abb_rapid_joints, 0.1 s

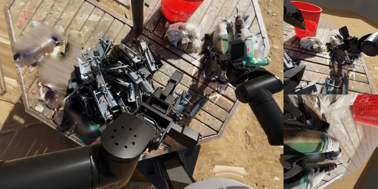R joints -5 -19 9 -78 -12 30 -17, 513 -394 30, 70 -31 -64, -11 -93 34, 66. L joints 88 137 52 -135 17 37 11, 367 -41 259, 41 -68 -61, -61 28 -74, 92. Camera 343 116 752, 3 -4 -100, -24 -97 3
T_ROB_R: MoveAbsJ [-4.8,-18.9,9.2,-77.7,-11.8,30.1,-16.8], vmax, fine, tool0;
T_ROB_R: g_MoveTo 66.4;
T_ROB_L: MoveAbsJ [87.9,136.6,52.4,-135.0,17.5,36.6,11.3], vmax, fine, tool0;
T_ROB_L: g_MoveTo 92.4;

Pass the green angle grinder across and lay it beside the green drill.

T_ROB_R: MoveAbsJ [-5.1,-19.7,10.3,-77.3,-13.6,30.7,-17.4], vmax, fine, tool0;
T_ROB_R: g_MoveTo 81.7;
T_ROB_L: g_MoveTo 92.2;
